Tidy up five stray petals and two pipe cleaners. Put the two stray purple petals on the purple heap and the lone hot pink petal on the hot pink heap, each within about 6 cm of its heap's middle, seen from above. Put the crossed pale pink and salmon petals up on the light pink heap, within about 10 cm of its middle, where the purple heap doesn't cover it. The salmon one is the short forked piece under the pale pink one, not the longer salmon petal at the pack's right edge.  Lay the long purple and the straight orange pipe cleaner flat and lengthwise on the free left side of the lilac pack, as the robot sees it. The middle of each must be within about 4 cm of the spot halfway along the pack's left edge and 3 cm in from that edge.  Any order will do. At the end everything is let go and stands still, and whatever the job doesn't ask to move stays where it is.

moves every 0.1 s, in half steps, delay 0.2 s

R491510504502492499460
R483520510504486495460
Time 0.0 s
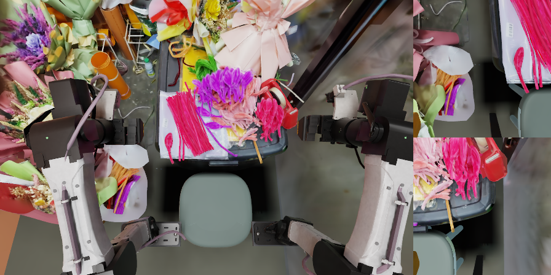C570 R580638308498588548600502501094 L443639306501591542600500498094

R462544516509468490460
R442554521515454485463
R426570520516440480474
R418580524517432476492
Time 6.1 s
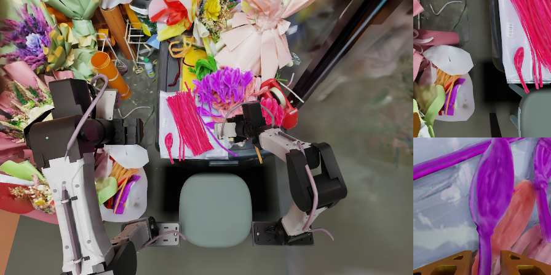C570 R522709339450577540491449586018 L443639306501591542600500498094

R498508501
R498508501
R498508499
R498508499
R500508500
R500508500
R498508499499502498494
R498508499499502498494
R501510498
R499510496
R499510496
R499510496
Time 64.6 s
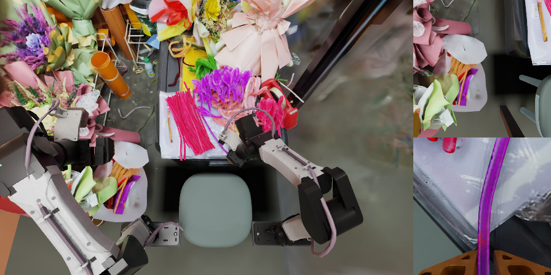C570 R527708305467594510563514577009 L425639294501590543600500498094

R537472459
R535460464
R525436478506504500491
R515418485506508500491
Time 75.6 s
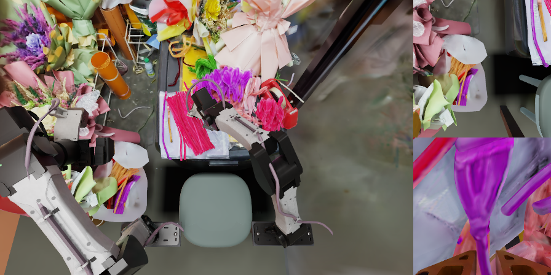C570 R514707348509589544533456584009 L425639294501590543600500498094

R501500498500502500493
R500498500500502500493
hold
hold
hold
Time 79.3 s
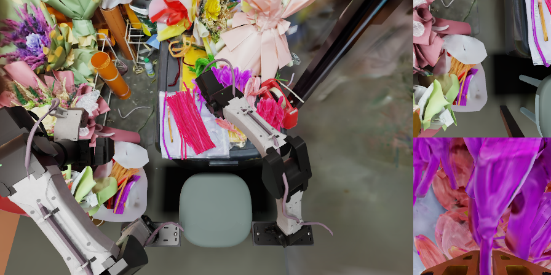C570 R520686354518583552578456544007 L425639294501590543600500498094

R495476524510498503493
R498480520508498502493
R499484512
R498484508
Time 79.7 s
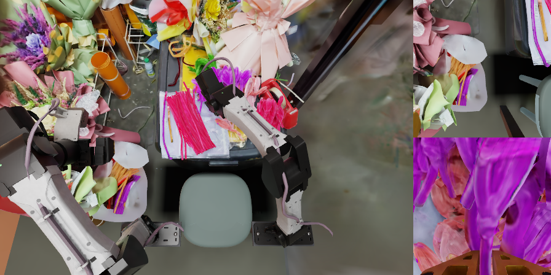C570 R520685356517582554578455544007 L425639294501590543600500498094

R498484506
R499488502
R497494495
R495496495
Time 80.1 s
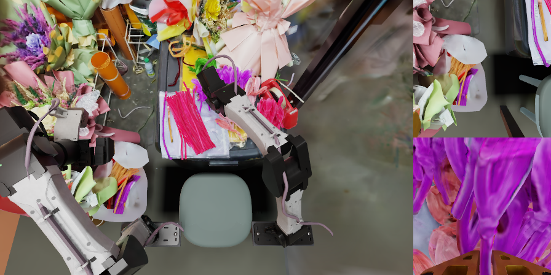C570 R520684358516581556578455543007 L425639294501590543600500498094

R495496495
R495496495
R497496495
R499496496
R499496496
R499496496
R499496496
R499496496
R499496498
R499496498
R499496498
R499496498
R499496498
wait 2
R502496501
R502496501500502500514
R502496499500502500507
R499496502
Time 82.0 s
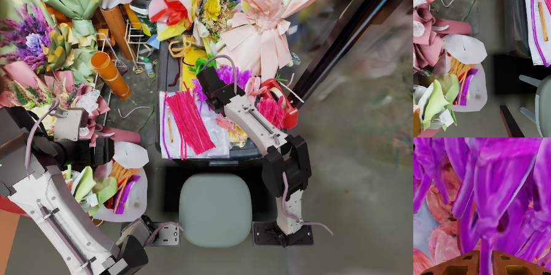C570 R520684358516581556578455543008 L425639294501590543600500498094

R499494504
R499494504
R499494504
R497496503
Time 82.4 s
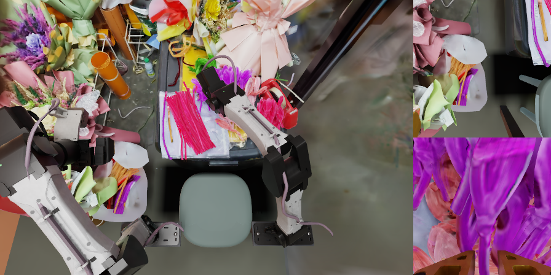C570 R520684357517581555578455543014 L425639294501590543600500498094

R497480497
R495468488
R494436486503500505500
R492406485502502507500
R498402479502506513505
R502416470503510520505
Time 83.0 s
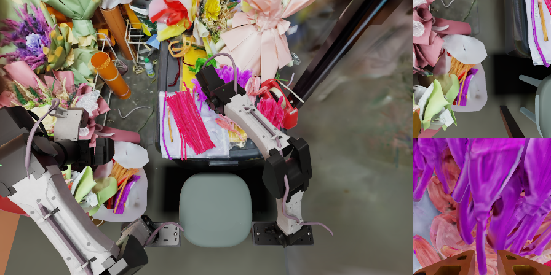C570 R521678355518583553578455544014 L425639294501590543600500498094

R519456435497512526508
R528486408491514531506
R542522375486516534510
R548546362483518537508
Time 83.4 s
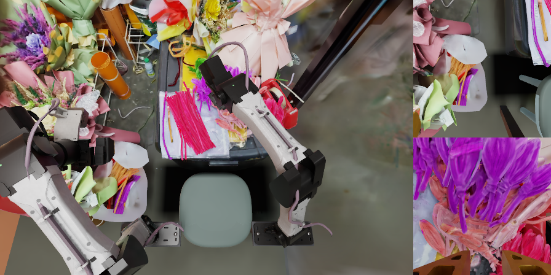C570 R523664348514583555583460539022 L425639294501590543600500498094

R552564355479520536511
R552568355479520538507
R552562361479522538509
R551556367479520536506
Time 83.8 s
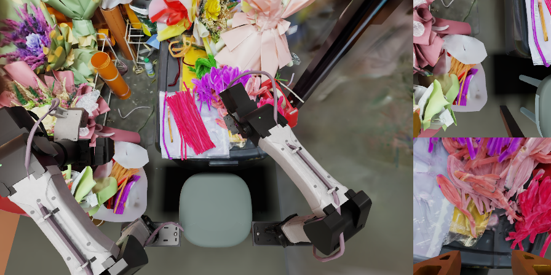C570 R531665325504586551591476533036 L425639294501590543600500498094

R537546394481516530506
R526542416481514524500
R512540451481508515500
R504540472483504508500
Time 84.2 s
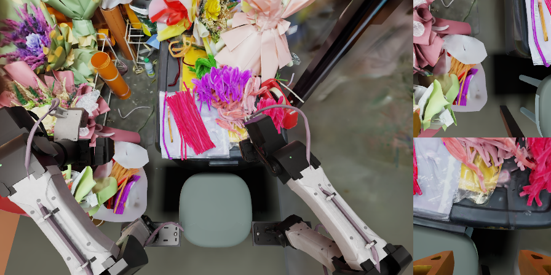C570 R540668305493587548597494525045 L425639294501590543600500498094

R500540485484502504500
R501538488485502500500
R503536488487500501500
R503536490487500501500
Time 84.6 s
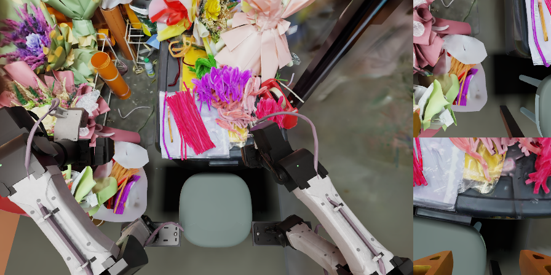C570 R540668301490588547597499522045 L425639294501590543600500498094

R502530492490500499500
R499516498494500500500
R500512500
R499508502
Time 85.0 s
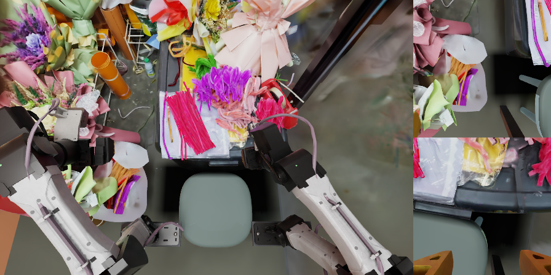C570 R541672300490590543598500522045 L425639294501590543600500498094

R499506502
hold
hold
hold
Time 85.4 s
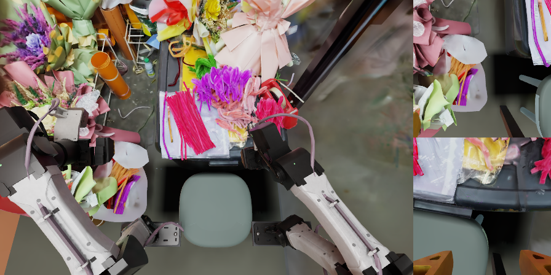C570 R541673300490590542598501522045 L425639294501590543600500498094

hold
R499512510499498498500
R498522520499496498500
R497548539495490496494
R496566551493482496494
R494586563489476495491
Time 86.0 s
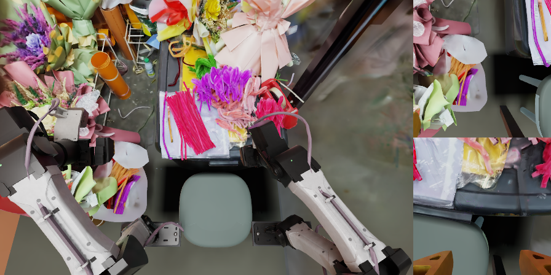C570 R540675303490590542598501521044 L425639294501590543600500498094

R491596566489472495494
R489594568489470495492
R488592563488470497494
R488574551492474498495
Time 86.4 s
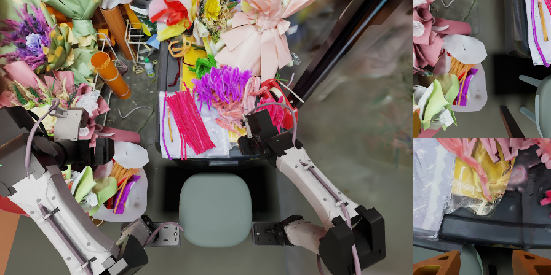C570 R540690315489592538596500528034 L425639294501590543600500498094

R485554546498478499500
R482534541504484501500
R483530537504490501500
R485520531504494501500
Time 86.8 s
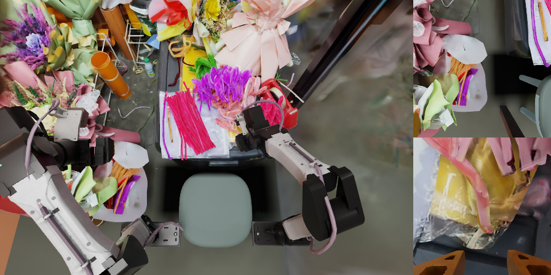C570 R539705322488595530593500537028 L425639294501590543600500498094

R488514526504496501500
R489506524505496504500
R490504522503496503500
R491500516
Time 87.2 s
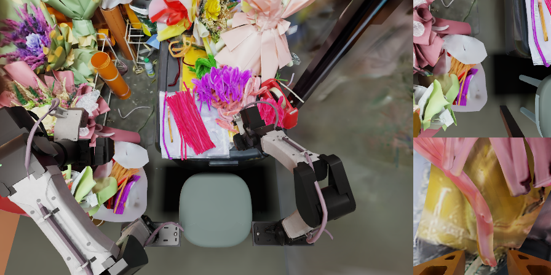C570 R538711324487594530592500539028 L425639294501590543600500498094

R492496514
R492494514
R492494514
R492494514
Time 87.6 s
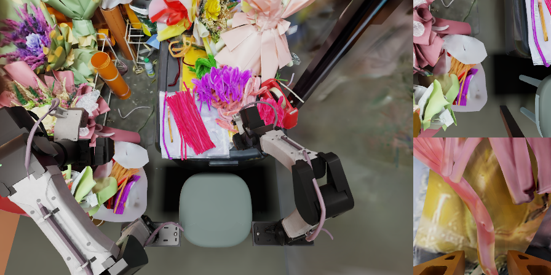C570 R538712325486594530592501539028 L425639294501590543600500498094

R492494514
R494494513
R495494509
R498494506
R499496504
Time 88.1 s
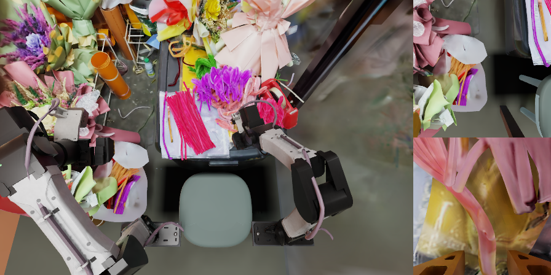C570 R537712326486594530592501540028 L425639294501590543600500498094

R499496502
R499496502
R499496502
R499496502
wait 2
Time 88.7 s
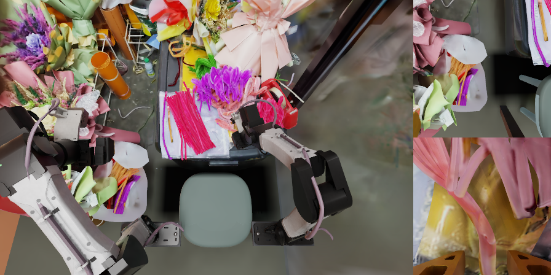C570 R537712327485594531592501540028 L425639294501590543600500498094

hold
R501498498500500500472
R500498500502500501472
R500498500502500501490
R502498501502500499490
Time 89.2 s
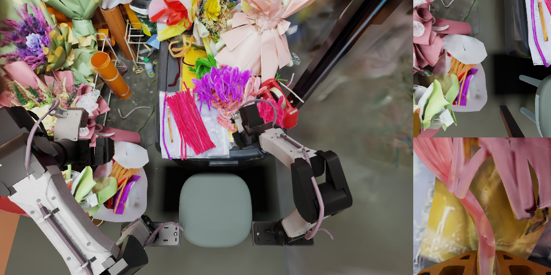C570 R536712327485594531591501541010 L425639294501590543600500498094

R502498501502500499490
R499498502
R493498502
R488498505
R483498508
R483496510
R482496512
R487498511
R491502508
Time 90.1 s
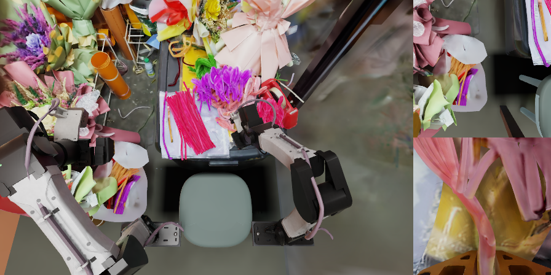C570 R535711327484594531591501542010 L425639294501590543600500498094

R495502505
R495502505
R495502505
R495502505
R499502502
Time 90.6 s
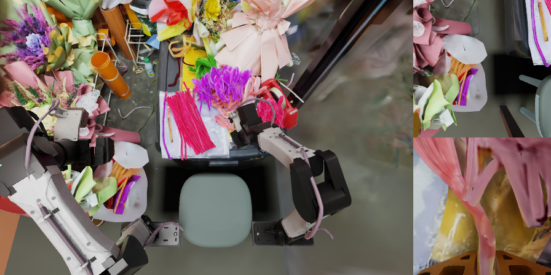C570 R534711328484594531591502542010 L425639294501590543600500498094

hold
hold
hold
R502502501498502499515
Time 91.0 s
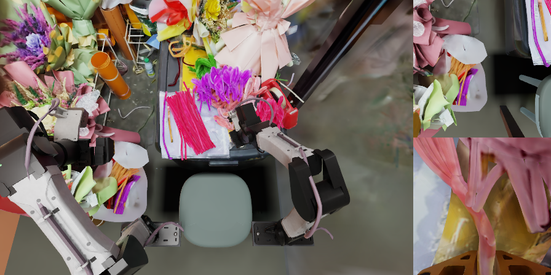C570 R534711328484594532591501541010 L425639294501590543600500498094

R502502501498502499514
R502502501498500499511
R501502496
R499502496
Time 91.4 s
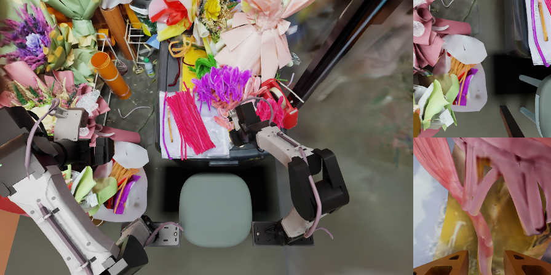C570 R534711329486594532592501540023 L425639294501590543600500498094

R497502497
R498488493
R501472490
R503444490
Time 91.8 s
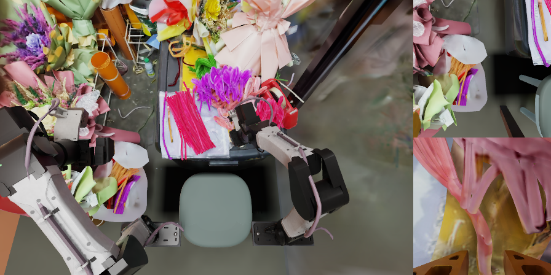C570 R534711328486594531592500540023 L425639294501590543600500498094

R499416496508498502500
R504392487513498506510
R510386474515498506510
R517392457513498506514
